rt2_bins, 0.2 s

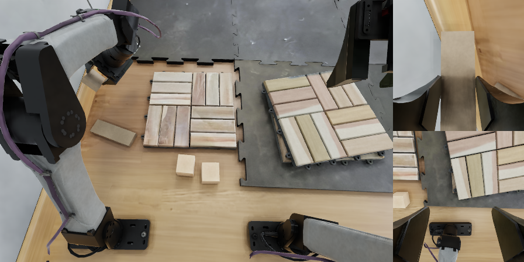R 267 -271 310, 46 0 -89, 0 -100 0, 87. L 443 321 109, 26 66 -71, -30 -65 -70, 47. Camera 58 3 560, 40 1 -92, 1 -100 -1

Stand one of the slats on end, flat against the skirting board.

0 128 128 128 128 128 128 0 129 130 130 131 150 110 249
